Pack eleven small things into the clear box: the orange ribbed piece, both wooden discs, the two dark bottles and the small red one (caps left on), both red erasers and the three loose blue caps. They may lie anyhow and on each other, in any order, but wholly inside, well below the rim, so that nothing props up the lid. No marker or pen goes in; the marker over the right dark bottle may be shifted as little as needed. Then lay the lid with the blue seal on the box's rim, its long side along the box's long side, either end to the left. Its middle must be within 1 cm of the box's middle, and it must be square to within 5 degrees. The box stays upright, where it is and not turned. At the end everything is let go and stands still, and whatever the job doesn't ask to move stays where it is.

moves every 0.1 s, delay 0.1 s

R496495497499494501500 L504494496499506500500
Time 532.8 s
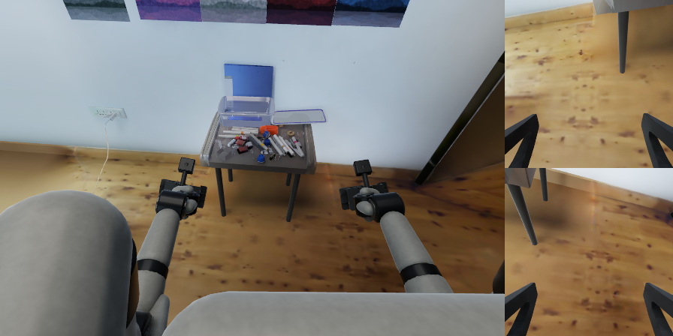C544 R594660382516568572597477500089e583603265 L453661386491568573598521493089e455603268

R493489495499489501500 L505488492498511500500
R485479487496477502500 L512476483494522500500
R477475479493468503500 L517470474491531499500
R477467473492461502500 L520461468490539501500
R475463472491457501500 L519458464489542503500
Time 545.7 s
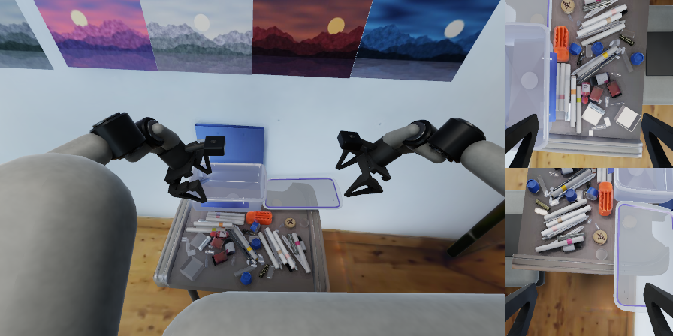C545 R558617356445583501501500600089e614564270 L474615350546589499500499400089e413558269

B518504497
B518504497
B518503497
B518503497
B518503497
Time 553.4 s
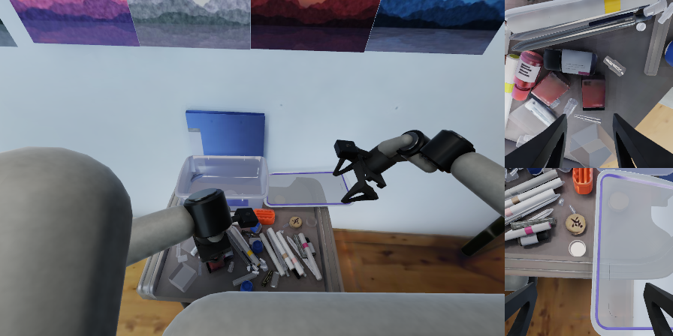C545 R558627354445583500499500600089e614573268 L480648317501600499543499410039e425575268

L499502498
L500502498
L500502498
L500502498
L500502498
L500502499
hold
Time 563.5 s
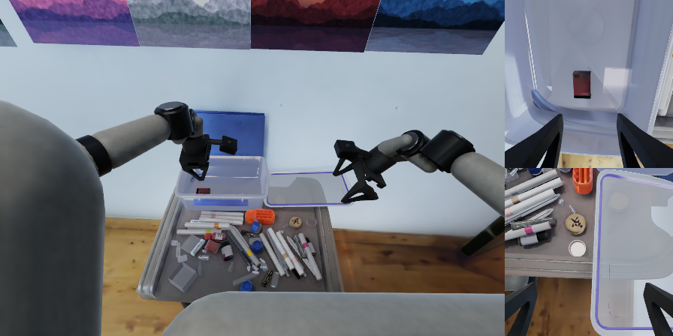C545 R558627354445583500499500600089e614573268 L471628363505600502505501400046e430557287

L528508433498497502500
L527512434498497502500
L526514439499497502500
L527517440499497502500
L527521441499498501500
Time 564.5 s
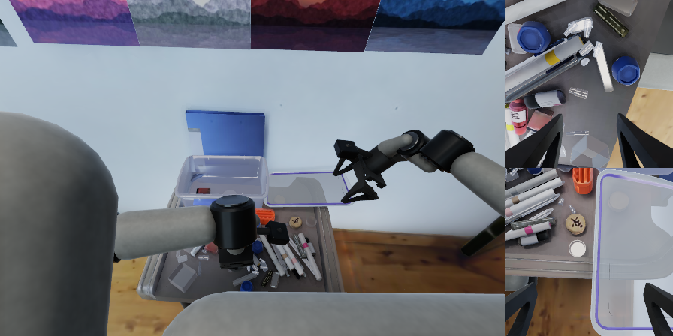C545 R558627354445583500499500600089e614573268 L497644307500600500513500401046e430568279

L513508478
L510506482
L505503492e505499508
hold
L500500503
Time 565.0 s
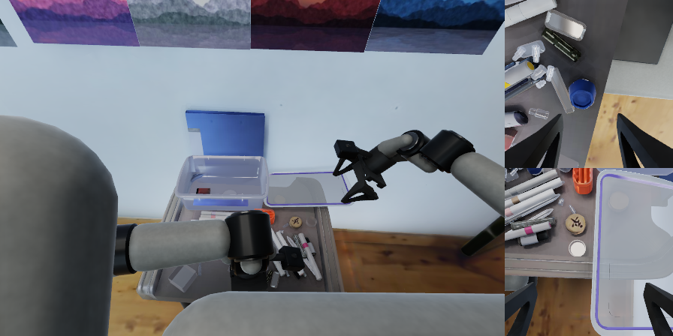C545 R558627354445583500499500600089e614573268 L500646301500600499514499401046e432572279

hold
hold
hold
hold
hold
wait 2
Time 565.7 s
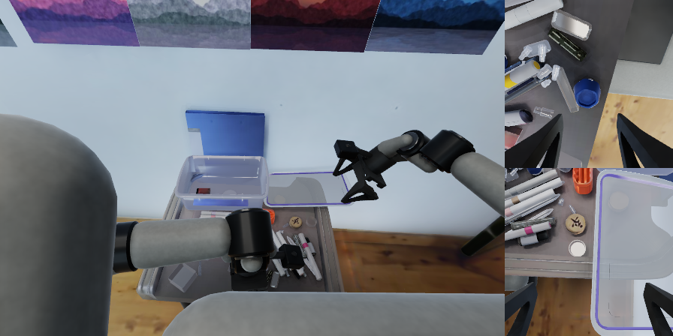C545 R558627354445583500499500600089e614573268 L500646301500600500514500401046e433572279

L499507501
L498513502
L499519501
L500521500
L501520499
L501517499
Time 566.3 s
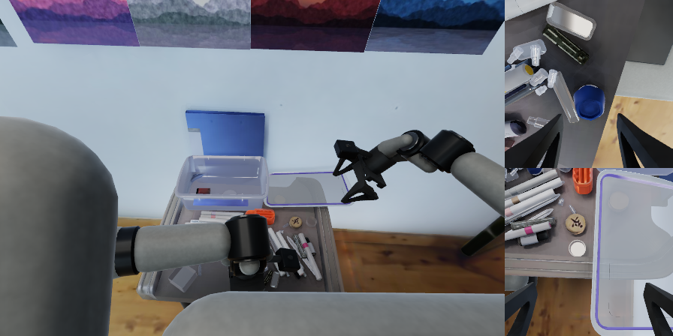C545 R558627354445583500499500600089e614573268 L499653302499600499514499401046e433573279

L502512499
L502509498e503500504
L502505499e502498505
L501502498
L501502499
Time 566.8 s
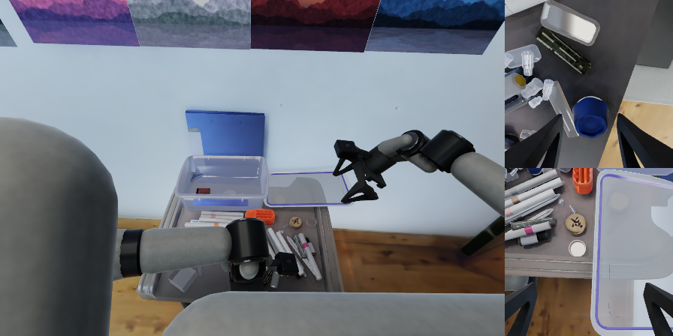C545 R558627354445583500499500600089e614573268 L499656302500600500515500401046e434574279

L501503498
L501502498
L501502498
hold
hold
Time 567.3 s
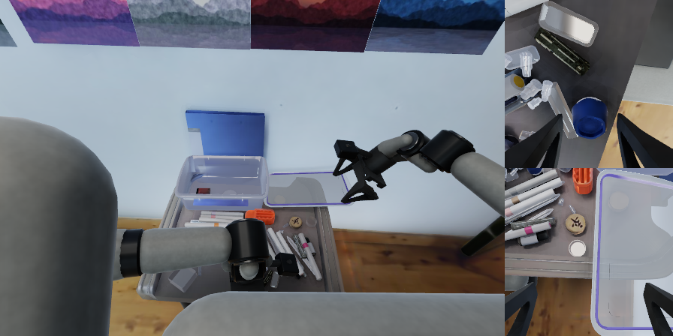C545 R558627354445583500499500600089e614573268 L500657302500600499514499401046e434574280

L500501500500500500460
L500501500500499500460
L500501500500499500469
L500501500500500500473
L500501500499500500473
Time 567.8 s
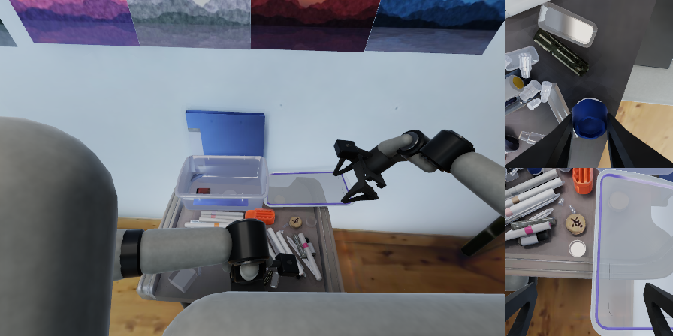C545 R558627354445583500499500600089e614573268 L500657302500600499514499401028e434573280

L500501501500500500473
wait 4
L499493500
L500486500
L498470506
L494461511
L489462536504500501490
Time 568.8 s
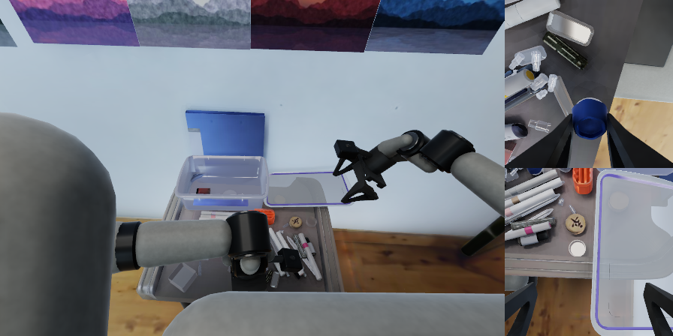C545 R558627354445583500499500600089e614573268 L500644305501600500513500401028e433565283

L484471553506501500490
L481475563507502500490e497446515
L479476564507502500490e500449512
L481476564507502500490
L481480560506502500490
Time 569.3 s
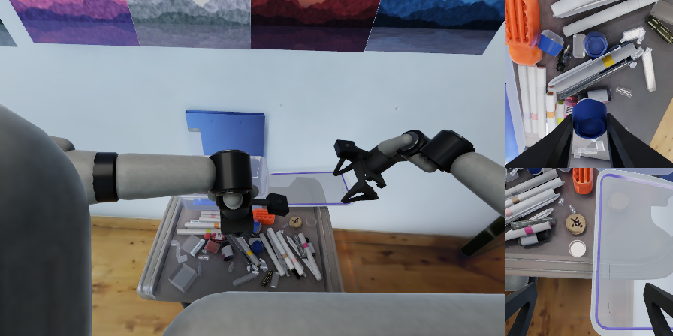C545 R558627354445583500499500600089e614573268 L493633332503600509510509401028e432547288

L482485563506501500490
L483487566506502499490
L486492566506502499490
L486496563505502499490
L488502560505502499490
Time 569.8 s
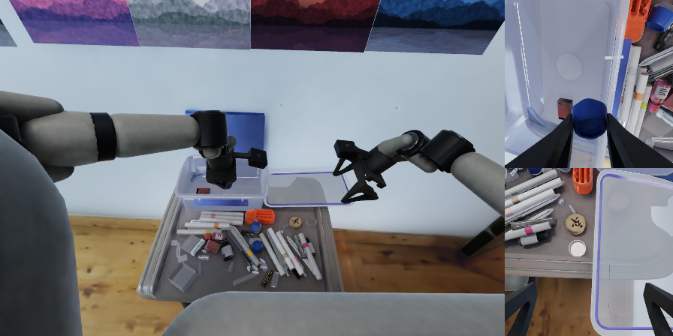C545 R558627354445583500499500600089e614573268 L483628365504598519507518402028e436543293

L488506559505502499490
L494524542502502499490
L499540526501502499490
L505548510
L505548502
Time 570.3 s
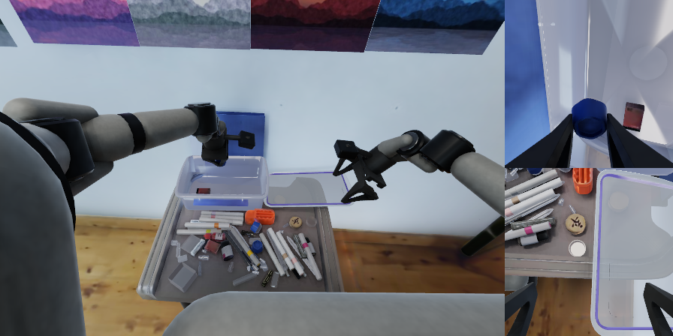C545 R558627354445583500499500600089e614573268 L478640386505597524505523403028e446551299

L505536503
L505530503
L504521503
L503514502
L502506502
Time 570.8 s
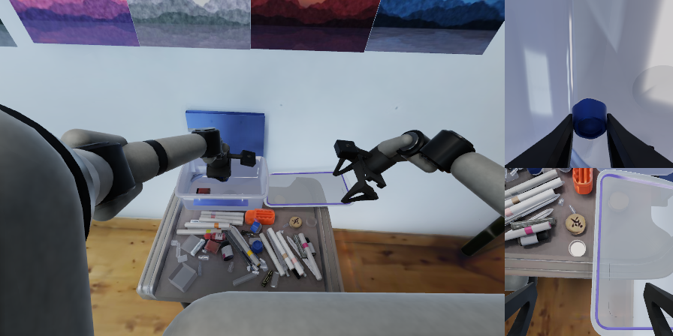C545 R558627354445583500499500600089e614573268 L479653387505597523505523403028e452560301

L501502501
hold
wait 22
L500502500500500500520
L500502500500500500520
L501501500500500500518
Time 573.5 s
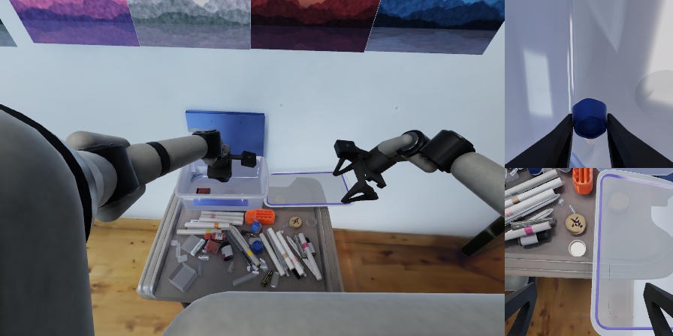C545 R558627354445583500499500600089e614573268 L479653387506597524505524403045e453561301

hold
hold
hold
hold
L499494500
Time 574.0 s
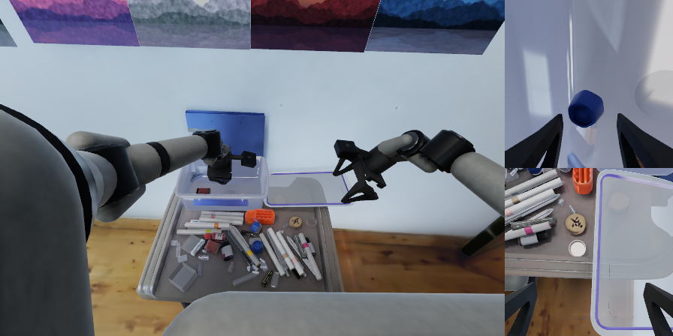C545 R558627354445583500499500600089e614573268 L479653387506597524505524403046e452560301

L499486499
L498470497
L496458495
L499452485498498501500
L504453474498496501500
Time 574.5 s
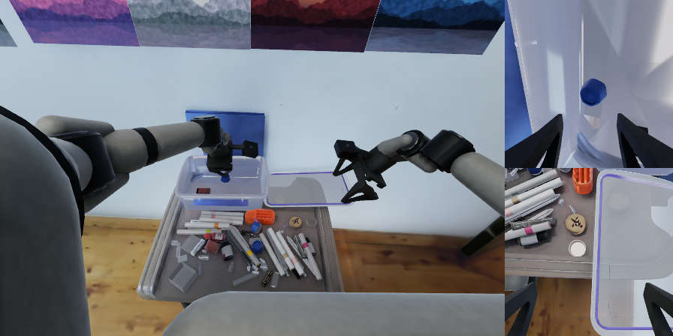C545 R558627354445583500499500600089e614573268 L481635383506597524506524403046e445552298

L515473455496495501500
L521491443495493501500
L526504435494492501500
L527506434494492501500
L527512437493491501500
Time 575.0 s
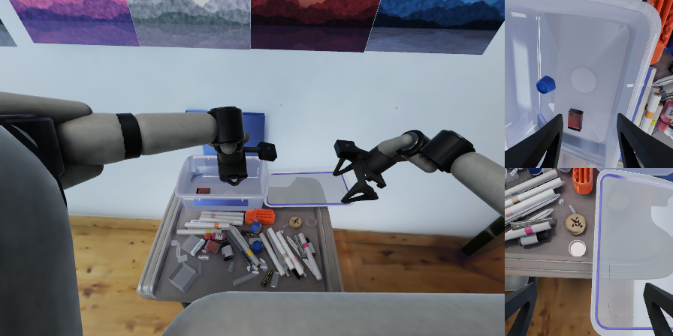C545 R558627354445583500499500600089e614573268 L494629355501598518519518403046e440551295

L526519437491490501500
L525528444490488499500
L526530453490488498500
L520531462491489499500
L517528467491490498500
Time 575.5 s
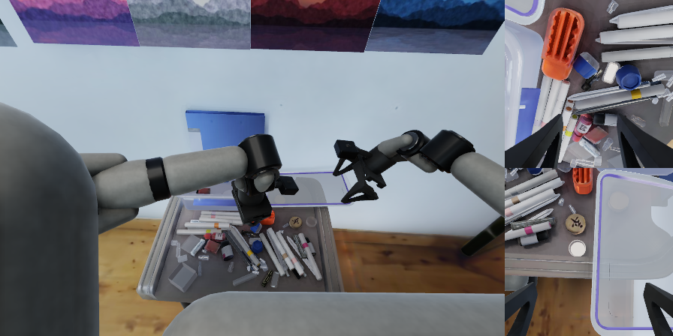C545 R558627354445583500499500600089e614573268 L505642331499600504538504408046e443567293

L510519481494493499500
L504512490497495500500
L503507493498498500500
L501504495
L500502497
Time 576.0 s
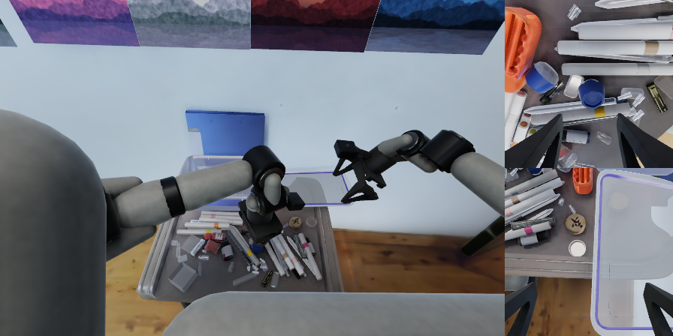C545 R558627354445583500499500600089e614573268 L507645329500600501544501410046e446574292

L501502497
L501502497
L501502497
L500502498
L500502498
L500502498
L500502499
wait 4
L499507499
L498513499
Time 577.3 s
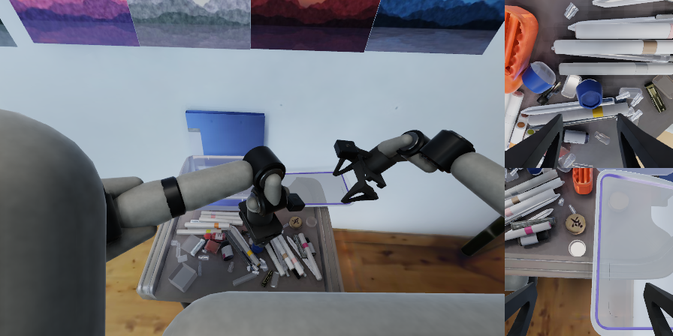C545 R558627354445583500499500600089e614573268 L507647327499600499544499410046e447574292

L498519500
L498520503
L499517503
L502514502e503495505
L502511502e503494505
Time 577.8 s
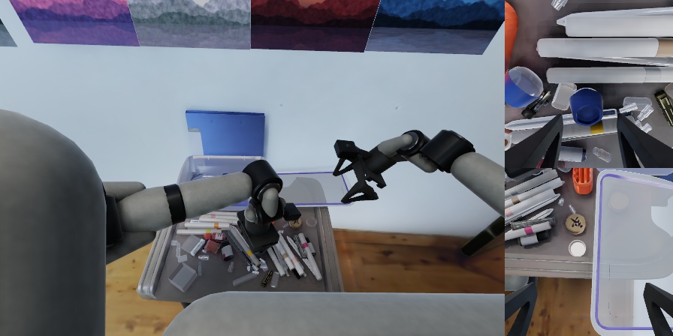C545 R558627354445583500499500600089e614573268 L506656326499600498544499410046e447574292

L500506504
L502502505
L502501503
L502501502
L501501502
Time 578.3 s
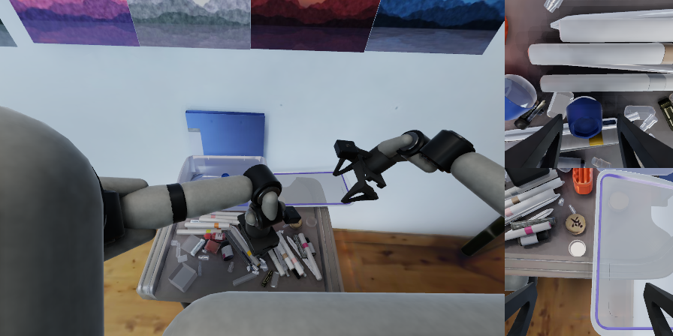C545 R558627354445583500499500600089e614573268 L506657327500600498544499410046e448573293

L501501502
L501501502
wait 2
L500501501500500500460
L500501501500500500460
L500501500500500500469
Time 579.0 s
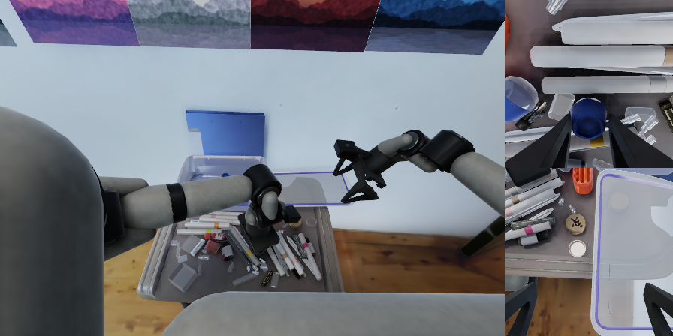C545 R558627354445583500499500600089e614573268 L506657327500600499544499410028e448573293

L500501500500500500473
L501501500500500500473
L500501500500500500473
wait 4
L500493500
L500485500
L498467505501501500490
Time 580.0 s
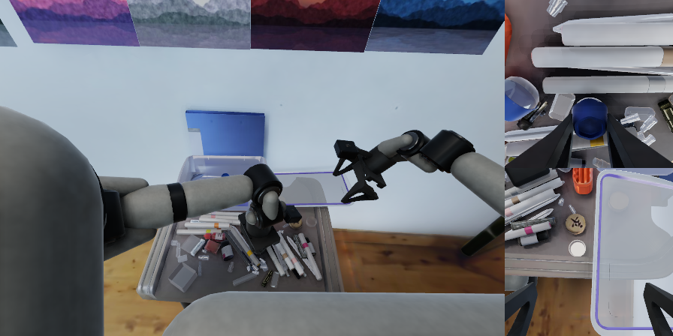C545 R558627354445583500499500600089e614573268 L507653326500600499543499410028e447567294

L494455512503503500490
L489450532508509499490e487439513
L484453545511515498490e487420511
L476460561513515499490
L474467568513513498490
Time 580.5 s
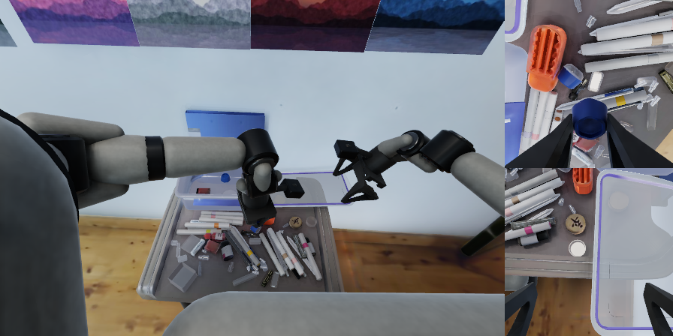C545 R558627354445583500499500600089e614573268 L503633342505599511526509404028e443549297

L475482566509510498490
L474493563506508499490
L476501563505507499490
L484502561505508497490
L491516550504506497490
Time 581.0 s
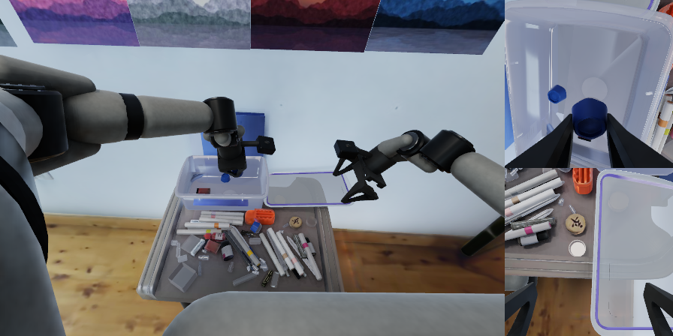C545 R558627354445583500499500600089e614573268 L490628377512597523510522403028e446540298

L495535535502504498490
L504549513499502498490
L509550502
L509539502
L508531504
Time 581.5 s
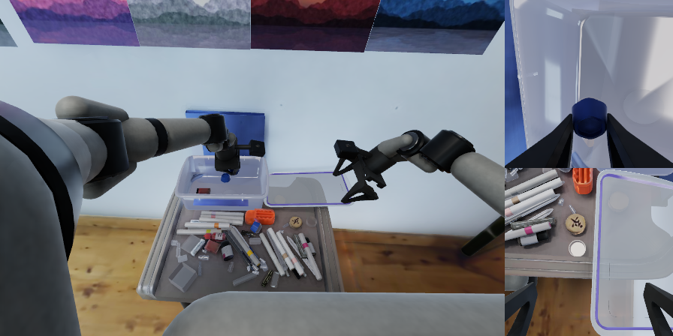C545 R558627354445583500499500600089e614573268 L488648386514596523507522403028e454552303

L505522503
L505515502e506515500
L505507502e502510499
L503504499
L502502499
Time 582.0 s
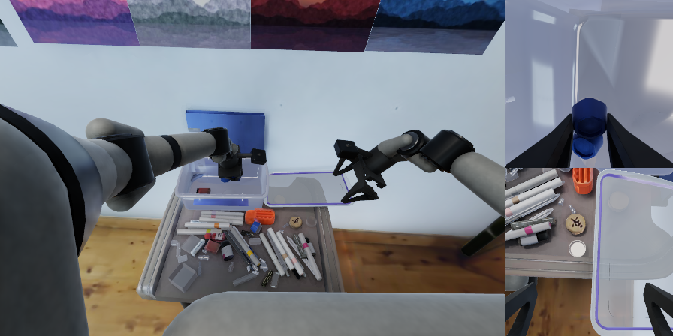C545 R558627354445583500499500600089e614573268 L489653387514596525508524403028e458558303

hold
hold
L501501500500500500521
L501501500500500500521
L501501500500500500519
hold
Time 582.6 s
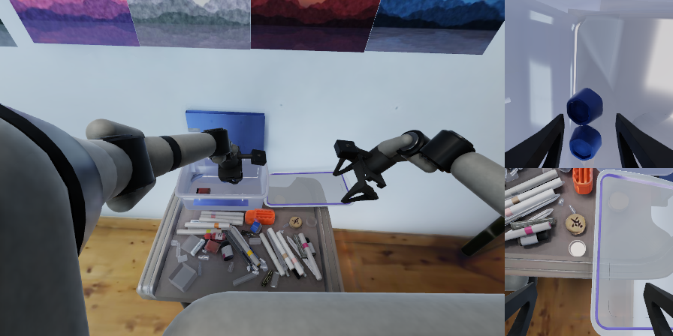C545 R558627354445583500499500600089e614573268 L489653387514596525508524403047e458558303

hold
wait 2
L500493499
L499486498
L495470497
L488457497
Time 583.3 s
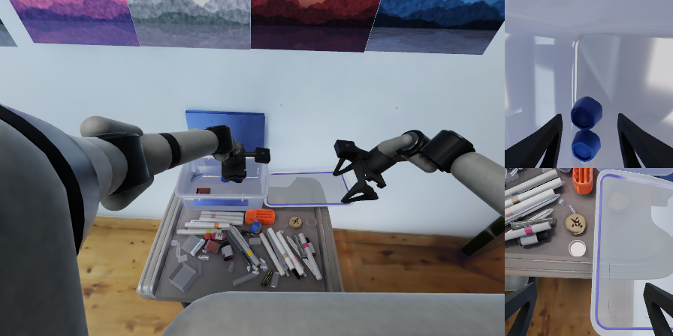C545 R558627354445583500499500600089e614573268 L492648386515596524506523403047e455554302

L493451486500507503500
L498452474499514504500
L507473454497525507500
L512490444498533509500
L516502438498537510500
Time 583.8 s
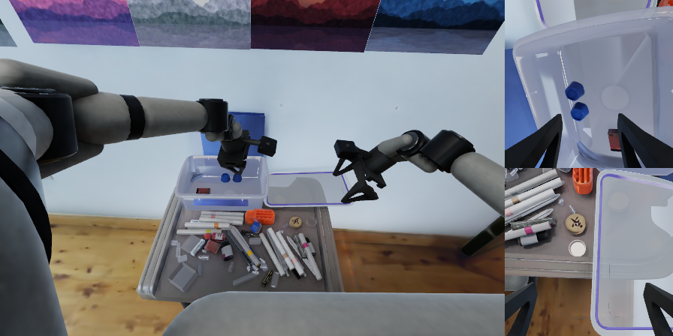C545 R558627354445583500499500600089e614573268 L498630365514598514464519409047e444537297

L517503441499537510500
L511504459502536510500e497489494
L508507472503537509500e501495498
L503514480503536509500
L500519482503536509500
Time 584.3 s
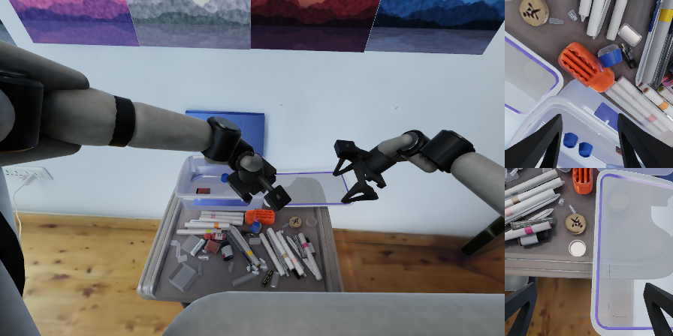C545 R558627354445583500499500600089e614573268 L504634346507599510415511448047e444532295

L503517490506536507500
L502516494507537507500
L500517495506534506500
L501516497506530504500
L499514499506524503500
